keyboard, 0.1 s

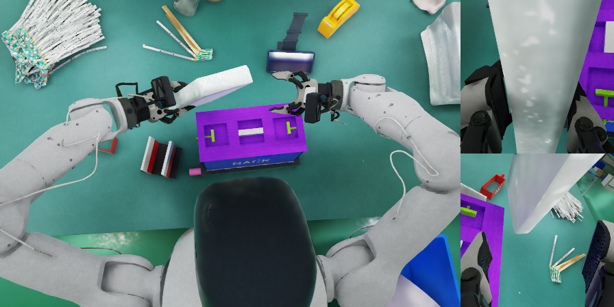R 108 922 306, -100 3 4, 2 -48 88, 84. L -111 922 293, 84 39 38, 31 24 -92, 44. Camera 1279, 0 99 16, 100 0 0

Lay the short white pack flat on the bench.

R> r1 w1 x1 L> d6 r3 s2 i2 e3 l2 x19
